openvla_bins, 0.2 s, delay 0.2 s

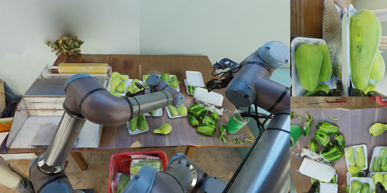R 336 -30 706, -4 27 96, -100 -3 -4, 88. L -146 37 1010, -91 28 32, -42 -63 -65, 10. Camera 898, 3 -69 -72

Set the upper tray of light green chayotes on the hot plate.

128 128 128 128 128 128 255 89 137 116 128 128 127 26
